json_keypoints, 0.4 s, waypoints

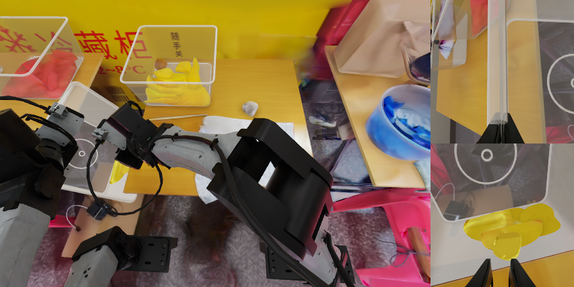R 260 285 66, 13 74 -66, 98 -21 -4, 15. L 239 420 181, 56 68 -46, -2 -55 -83, 3. Camera 58 -4 547, 44 4 -90, 4 -100 -2
{"right": {"points": [244.0, 196.1, 145.3, 243.1, 288.3, 66.5, 277.1, 280.8, 65.1]}, "left": {"points": [171.2, 338.0, 236.8, 238.5, 413.8, 171.5, 238.8, 426.5, 190.7]}}

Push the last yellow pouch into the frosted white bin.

{"right": {"points": [244.5, 192.4, 156.6, 247.8, 284.5, 77.8, 281.4, 276.7, 77.7]}, "left": {"points": [171.2, 338.0, 236.8, 238.4, 414.7, 172.7, 238.7, 425.7, 189.3]}}
